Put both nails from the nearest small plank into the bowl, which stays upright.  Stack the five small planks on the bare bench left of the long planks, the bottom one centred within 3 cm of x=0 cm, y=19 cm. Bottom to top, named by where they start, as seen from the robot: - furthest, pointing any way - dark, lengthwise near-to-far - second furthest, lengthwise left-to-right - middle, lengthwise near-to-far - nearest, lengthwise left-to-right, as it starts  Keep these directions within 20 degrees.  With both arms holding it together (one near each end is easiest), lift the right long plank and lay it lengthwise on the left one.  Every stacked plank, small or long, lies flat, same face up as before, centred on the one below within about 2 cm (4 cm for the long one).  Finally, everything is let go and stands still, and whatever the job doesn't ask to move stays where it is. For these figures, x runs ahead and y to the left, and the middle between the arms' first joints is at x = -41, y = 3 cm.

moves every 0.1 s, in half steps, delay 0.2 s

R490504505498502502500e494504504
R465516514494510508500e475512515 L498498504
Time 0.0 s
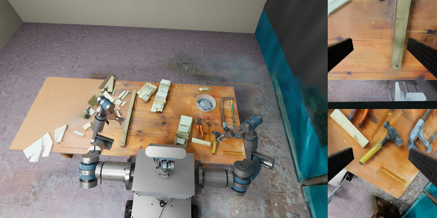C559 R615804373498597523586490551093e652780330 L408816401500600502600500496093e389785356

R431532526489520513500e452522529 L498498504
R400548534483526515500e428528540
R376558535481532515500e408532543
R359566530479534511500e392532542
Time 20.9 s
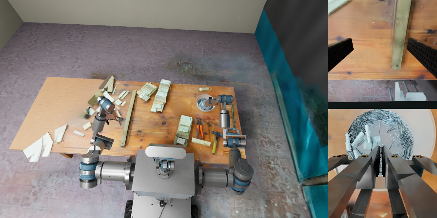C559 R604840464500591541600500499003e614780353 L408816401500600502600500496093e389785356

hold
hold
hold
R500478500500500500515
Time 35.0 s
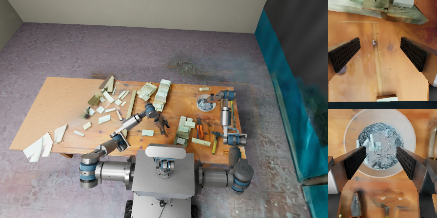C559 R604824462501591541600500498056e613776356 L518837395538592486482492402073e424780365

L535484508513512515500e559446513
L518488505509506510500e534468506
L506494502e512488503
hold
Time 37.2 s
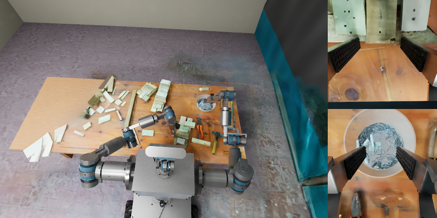C559 R604824462501591541600500498056e613776356 L533842395523597492474498403073e445768367

L506498500
L498494500
L496496500500500500460
L498500500500500500460
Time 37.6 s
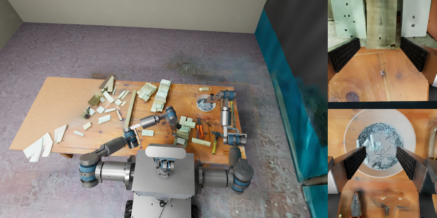C559 R604824462501591541600500498056e613776356 L536842394523597492474498403073e447767367

L500500500500500500460
L500500500500500500460
L500500500500500500460
L500500500500500500460
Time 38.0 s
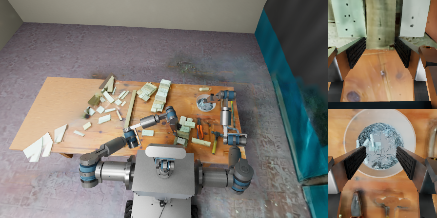C559 R604824462501591541600500498056e613776356 L536841394524597493474499404052e447767367

L500488500
L500476500
L500444500
L500418500
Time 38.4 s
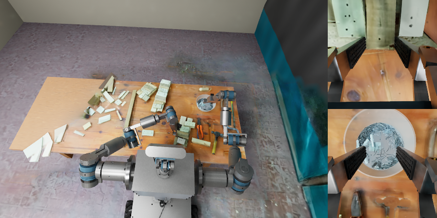C559 R604824462501591541600500498056e613776356 L536840394523597493474499404052e447766367

L500448502
L502486502
hold
hold
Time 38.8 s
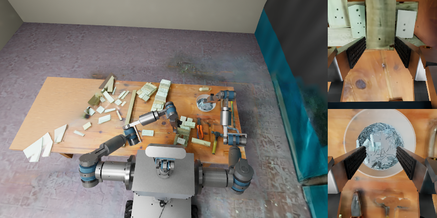C559 R604824462501591541600500498056e613776356 L535828395524597493474499403052e447761369

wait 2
L498500500e498502500
L492502500500496500490e494506500
L486506501500490502490e492510498
L478508501500484504490e490514499
L470508502500480506490e486518497
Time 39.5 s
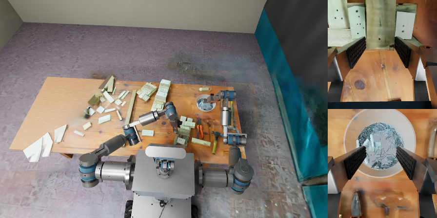C559 R604824462501591541600500498056e613776356 L535828395524597493476499403052e446762369

L464510502498476506490e484522495
L460512500500470506490e480528493
L454512501500466508490e476532493
L448514501500464508490e475532491
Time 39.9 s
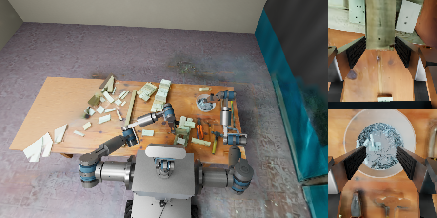C559 R604824462501591541600500498056e613776356 L529830395521598497494498400052e443766368

L446512501502462506490e469536490
L442512499502460506490e467538488
L438512497502456504490e467538486
L436510496504454504490e465540484
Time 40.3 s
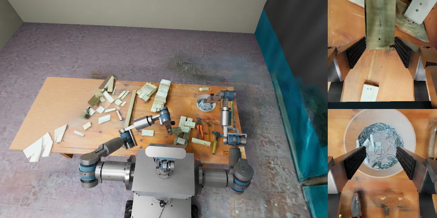C559 R604824462501591541600500498056e613776356 L518832395516599503523499403052e438773367

L436508494504452504490e467538482
L436508494504452502490e467536480
L433506492504452500490e465536480
L433504490504450500490e465534478
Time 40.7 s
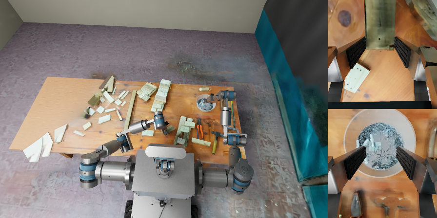C559 R604824462501591541600500498056e613776356 L505834395511599510556502417052e431781363

L433502488504452498490e467532478
L437500488506454498490e467530478
L439500487504454498490e469526478
L443498485504458496490e471524478
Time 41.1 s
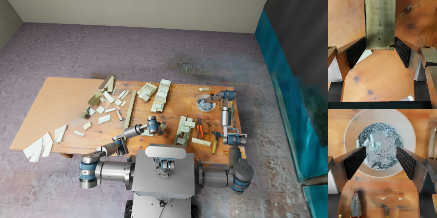C559 R604824462501591541600500498056e613776356 L491834393507598517583504444052e424788359

L445498485504460496490e471524478
L449500485504464496490e475520479
L457498486504468496490e477518481
L463498488502474496490e483514485
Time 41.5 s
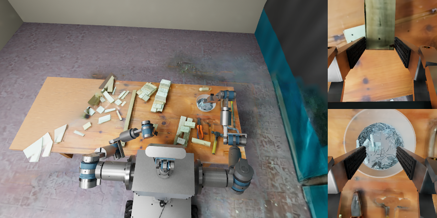C559 R604824462501591541600500498056e613776356 L479833390504598522596502474052e418792354

L469498492502480498490e485510489
L478498493502484498490e490506493
L488500497500492498490e494504494
L494500498e498502498
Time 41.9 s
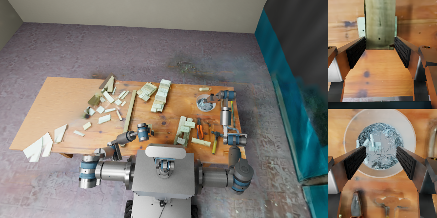C559 R604824462501591541600500498056e613776356 L472833388502597524600499492052e415795351

hold
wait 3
L500512500
L500524500
L500530500e508524465
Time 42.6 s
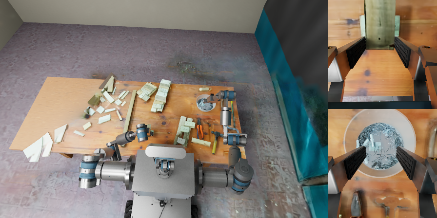C559 R604824462501591541600500498056e613776356 L471833387502597524600499494052e414796351

L500530500500498500490e516528459
L504528498
L502518498
L500510498e517514475
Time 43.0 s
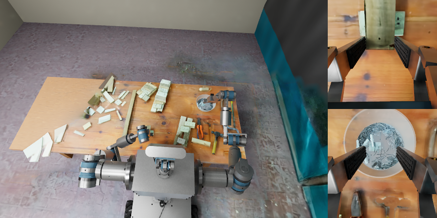C559 R604824462501591541600500498056e613776356 L471839387502597524600499495052e414800345

L500508500e522518471
L502508498
L500508500
L500504500500500500517
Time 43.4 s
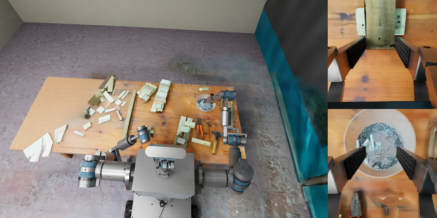C559 R604824462501591541600500498056e613776356 L471842387502597524600499495052e416802340

L500502500500500500517e509506489
L500500500500500500516e509504489
L502500498500500500505
hold
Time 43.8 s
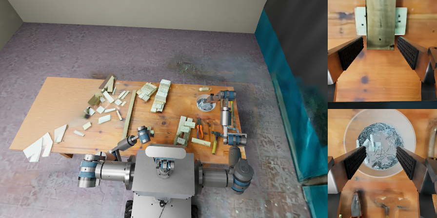C559 R604824462501591541600500498056e613776356 L471843387502597524600499495065e416803339

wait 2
L500488500
L500476500
L500452502500500500492
L500432502500500500492e547482521
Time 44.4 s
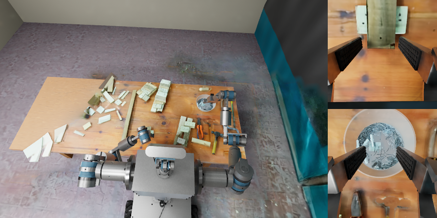C559 R604824462501591541600500498056e613776356 L471841387501597523600500495067e418803339

L502456502500500500494e535490510
L502486500
hold
hold
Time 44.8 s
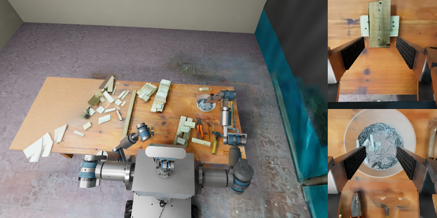C559 R604824462501591541600500498056e613776356 L472832387502597524600499495059e424801342

hold
L502502502e500500500
L506502506500506500500e500498502
L511502509500512502500e502496506
L517504515500516504500e505492510
L523506519498520504500e507490514
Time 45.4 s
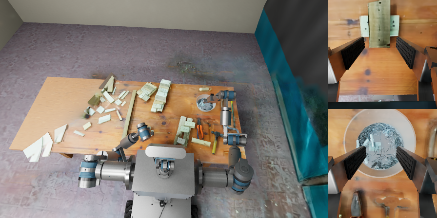C559 R604824462501591541600500498056e613776356 L472832387502597523600500492059e424800343

L527508523496526502500e507486518
L532508526496530502500e507484520
L536510530496532504500e509482524
L538510532496536502500e511480525
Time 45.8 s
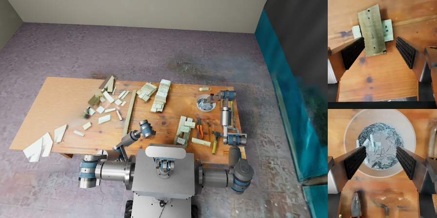C559 R604824462501591541600500498056e613776356 L476834392503598521597503474059e425798346

L542510532494538500500e511478525
L544510532494538500500e512474527
L548508533494540498500e514472529
L550508533494544496500e514472527
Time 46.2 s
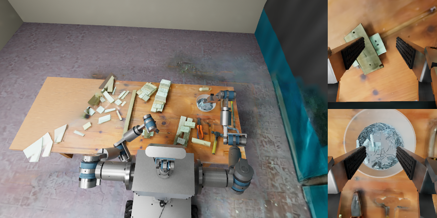C559 R604824462501591541600500498056e613776356 L485837398506599516586503448059e428794351

L552508531494544494500e514470527
L554506529493542490500e514470527
L556502529495542488500e514468527
L558498527495542486500e514466527
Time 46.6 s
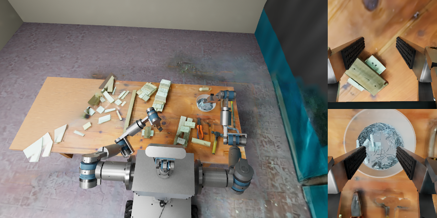C559 R604824462501591541600500498056e613776356 L495839405514599508563497423059e431788357

L558496527497540484500e515464525
L557492525499538482500e513466523
L557490523499536482500e515464523
L559484523499534480500e515462523
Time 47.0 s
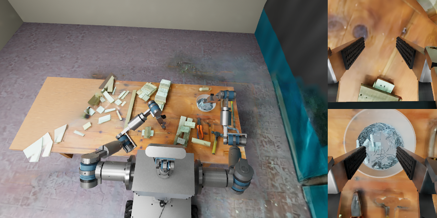C559 R604824462501591541600500498056e613776356 L507839410525597499535490407059e433781362

L559482521501532478500e513464519
L557480519503530478500e513468517
L553478517505526478500e511468515
L551476517505524478500e511470513
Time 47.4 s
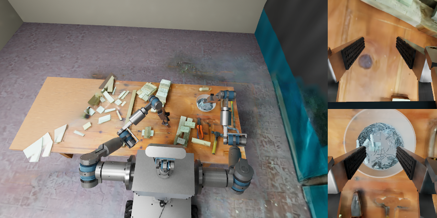C559 R604824462501591541600500498056e613776356 L519836415538592490507487401059e436773367

L545476518505522480500e513470513
L545474516507518482500e511474511
L539476514507514484500e507478510
L533482512505512486500e506482508
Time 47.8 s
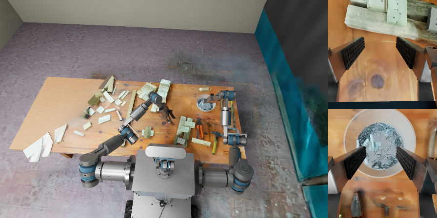C559 R604824462501591541600500498056e613776356 L530832418550585486487491401059e439767369

L529482510505510486500e506482506
L523484509505508490500e504488504
L514490507504506494500e504490504
L508494504e502494502
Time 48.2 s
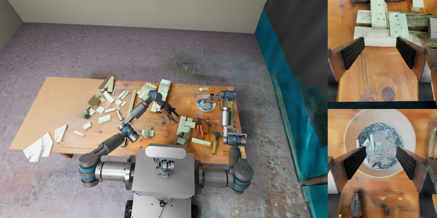C559 R604824462501591541600500498056e613776356 L536828421558580485478498403059e440763371

L504498500e500500500
hold
hold
hold
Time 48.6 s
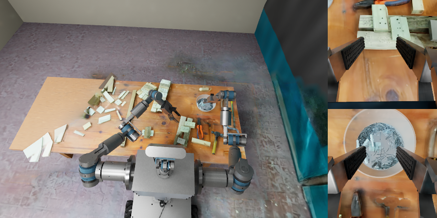C559 R604824462501591541600500498056e613776356 L538827421559579485476499403059e441762371

hold
L502512498500496498500
L504522496500494498500
L504530492500494500500
L502530496500494500500e472516504
L504530494500494500500e468512506
L500528496500494500500
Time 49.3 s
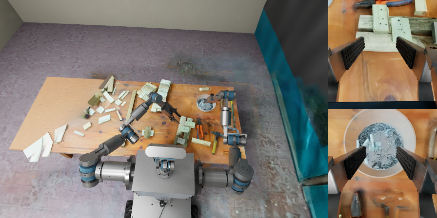C559 R604824462501591541600500498056e613776356 L540830420561578487480500402059e440766369

L504528494500494500500
L504524496
L506518496e486496507
L512514497e487488513
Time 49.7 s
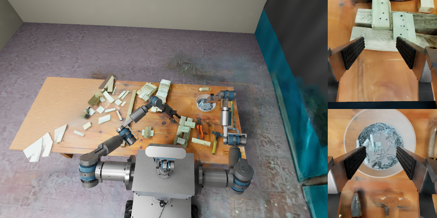C559 R604824462501591541600500498056e613776356 L541835419562578490484500401059e435770369

L512510499
L518502497
L518500497
L518498499e501482510
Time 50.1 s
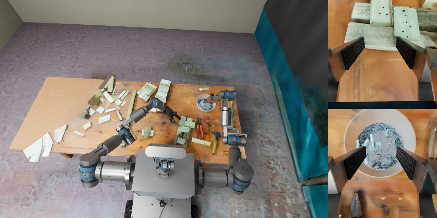C559 R604824462501591541600500498056e613776356 L542839419561578490485499401059e435768370

L518500497e499478512
L516498499
L516500499
L518500499
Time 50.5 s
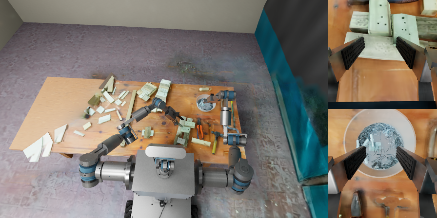C559 R604824462501591541600500498056e613776356 L547839418562578490484499401059e437765371

L518500497
L518500497e506484506
L518500497e506482508
L516502497
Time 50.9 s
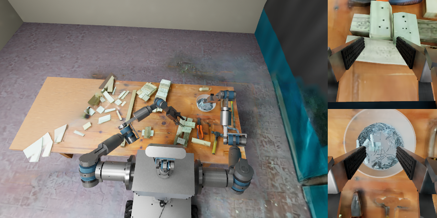C559 R604824462501591541600500498056e613776356 L549839418561578490485499401059e439763371

L518500497
L518500497
L518500497
L518500497
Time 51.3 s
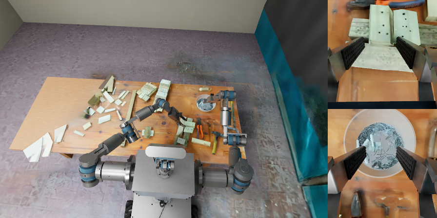C559 R604824462501591541600500498056e613776356 L553839417561578490485499401059e443760372

L508498498
L496498500
L494500500500500500460
L496500500500498500460
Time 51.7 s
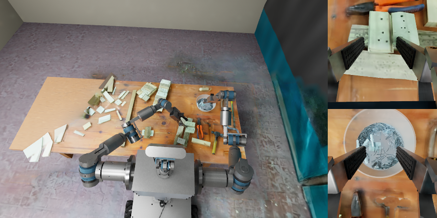C559 R604824462501591541600500498056e613776356 L556838416562578490484500401059e446758371

L500500500500500500460
L498502500500500500466e498490504
L500502500500500500466
L498502502500500500466
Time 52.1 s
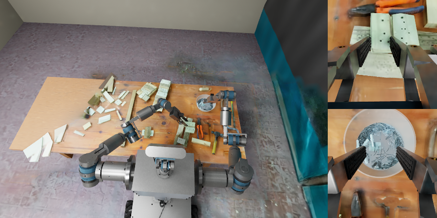C559 R604824462501591541600500498056e613776356 L556838417562578490485500401035e445758372

L500488500
L500476500
L500446500
L500420500
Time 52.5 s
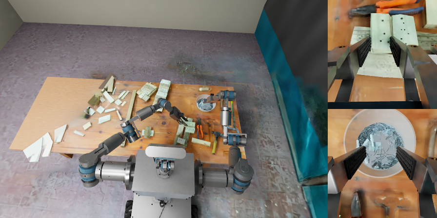C559 R604824462501591541600500498056e613776356 L556836417562578490485499401035e444757373

L500450502
L500488500
hold
hold
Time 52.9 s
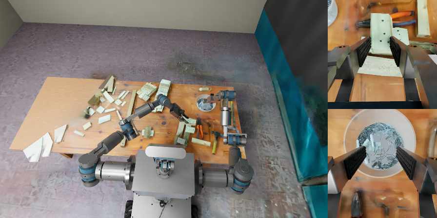C559 R604824462501591541600500498056e613776356 L556825417562578491485500401035e441754375

hold
L496502500e494500502
L480504505498498498490e476512503
L459508510496496494490e452528505
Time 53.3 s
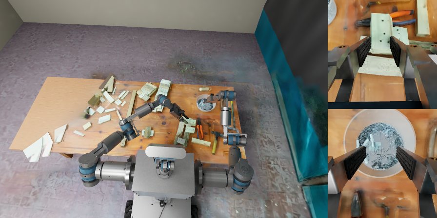C559 R604824462501591541600500498056e613776356 L556826417562578491485500401035e441754375

L433516514494494494490e428542504
L411520515494492492490e410550499
L395520514494492492490e393554492
L372522509496492494490e381554483
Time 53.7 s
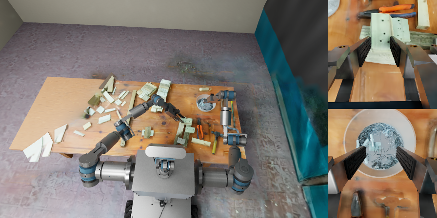C559 R604824462501591541600500498056e613776356 L545827420565575490488498401035e429761375

L360520500498492496490e368552471
L351518486498494498490e364544460
L346514475500494500490e363534450
L348510462e363522442
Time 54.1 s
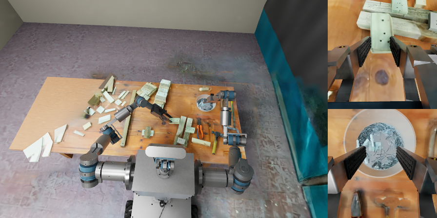C559 R604824462501591541600500498056e613776356 L518831421569572493493496400035e404772371

L355506450502500504490e372508439
L368502439504502508490e384498438
L384498434503502510490e399488442
L402496435502504508490e415482447
